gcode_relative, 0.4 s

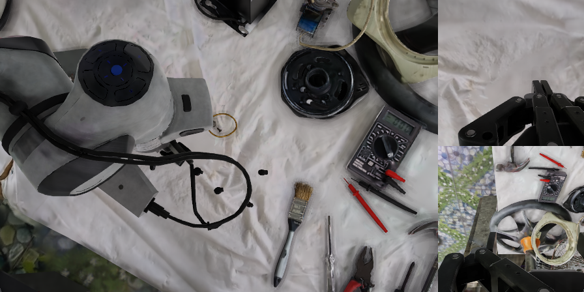R 345 -333 386, 44 0 -90, -1 100 0, 88. L 360 119 61, 0 0 -100, 17 99 0, 4. Camera 250 -46 886, 18 9 -98, 46 -89 0

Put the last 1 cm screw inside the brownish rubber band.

T2 G91 G1 X39.0 Y-35.0 Z-1.9 A0.0 B0.0 C0.0 S0.0
